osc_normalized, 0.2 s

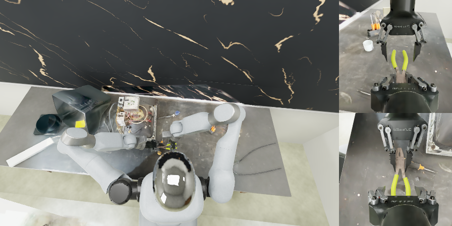R 334 -15 136, -2 14 -99, 100 9 -1, 75. L 331 32 128, 6 -79 -61, -100 -8 0, 25. Camera -88 29 1347, 51 -3 -86, -3 -100 2

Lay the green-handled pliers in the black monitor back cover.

[-0.004, -0.001, 0.000, 0.000, 0.000, 0.000, -0.54, 0.004, 0.003, -0.003, 0.000, 0.000, 0.000, 1.00]
